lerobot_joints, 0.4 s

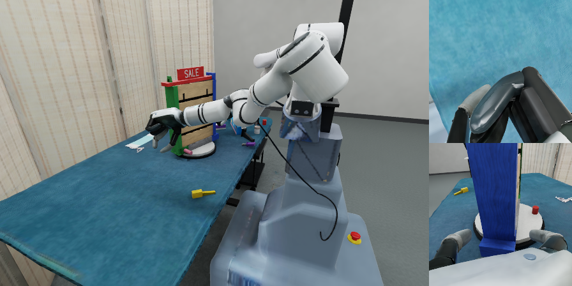R joints 56 -92 -26 -77 -47 75 55, 433 -171 99, 14 96 -25, 99 -16 -5, 81, tips -5 76 140, -13 145 153, -15 87 76, -34 79 72, -51 80 66. L joints 0 -69 -47 -117 47 36 105, 404 379 187, 24 26 -94, 92 -37 14, 29, tips 2 92 123, 21 121 149, 21 87 84, 37 78 73, 54 80 67. Camera 1 906 486, 34 -85 -40, -93 -37 -1
{"right_j1.pos": 56.2, "right_j2.pos": -91.9, "right_j3.pos": -25.5, "right_j4.pos": -77.0, "right_j5.pos": -47.0, "right_j6.pos": 74.5, "right_j7.pos": 55.4, "right_grip.pos": 78, "right_thumb_x.pos": -4.8, "right_thumb_y.pos": 76.3, "right_thumb_z.pos": 140.2, "right_index_x.pos": -12.9, "right_index_y.pos": 144.6, "right_index_z.pos": 152.8, "right_middle_x.pos": -15.4, "right_middle_y.pos": 86.8, "right_middle_z.pos": 76.4, "right_ring_x.pos": -34.2, "right_ring_y.pos": 78.7, "right_ring_z.pos": 72.5, "right_little_x.pos": -51.4, "right_little_y.pos": 80.2, "right_little_z.pos": 66.2, "left_j1.pos": -0.2, "left_j2.pos": -68.6, "left_j3.pos": -47.4, "left_j4.pos": -117.2, "left_j5.pos": 46.7, "left_j6.pos": 36.4, "left_j7.pos": 105.5, "left_grip.pos": 28, "left_thumb_x.pos": 2.0, "left_thumb_y.pos": 92.0, "left_thumb_z.pos": 123.3, "left_index_x.pos": 20.8, "left_index_y.pos": 120.8, "left_index_z.pos": 149.4, "left_middle_x.pos": 21.2, "left_middle_y.pos": 86.7, "left_middle_z.pos": 83.7, "left_ring_x.pos": 37.0, "left_ring_y.pos": 77.6, "left_ring_z.pos": 72.6, "left_little_x.pos": 54.4, "left_little_y.pos": 80.3, "left_little_z.pos": 67.3}

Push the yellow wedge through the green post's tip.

{"right_j1.pos": 56.2, "right_j2.pos": -91.9, "right_j3.pos": -25.5, "right_j4.pos": -77.0, "right_j5.pos": -47.0, "right_j6.pos": 74.5, "right_j7.pos": 55.4, "right_grip.pos": 82, "right_thumb_x.pos": -4.7, "right_thumb_y.pos": 77.1, "right_thumb_z.pos": 139.7, "right_index_x.pos": -12.9, "right_index_y.pos": 144.6, "right_index_z.pos": 152.8, "right_middle_x.pos": -15.4, "right_middle_y.pos": 86.8, "right_middle_z.pos": 76.4, "right_ring_x.pos": -34.2, "right_ring_y.pos": 78.7, "right_ring_z.pos": 72.5, "right_little_x.pos": -51.4, "right_little_y.pos": 80.2, "right_little_z.pos": 66.2, "left_j1.pos": 7.9, "left_j2.pos": -73.9, "left_j3.pos": -46.0, "left_j4.pos": -109.3, "left_j5.pos": 78.2, "left_j6.pos": 24.2, "left_j7.pos": 89.5, "left_grip.pos": 34, "left_thumb_x.pos": 1.9, "left_thumb_y.pos": 92.2, "left_thumb_z.pos": 123.0, "left_index_x.pos": 20.8, "left_index_y.pos": 120.8, "left_index_z.pos": 149.4, "left_middle_x.pos": 21.2, "left_middle_y.pos": 86.7, "left_middle_z.pos": 83.7, "left_ring_x.pos": 37.0, "left_ring_y.pos": 77.7, "left_ring_z.pos": 72.5, "left_little_x.pos": 54.3, "left_little_y.pos": 80.3, "left_little_z.pos": 67.3}
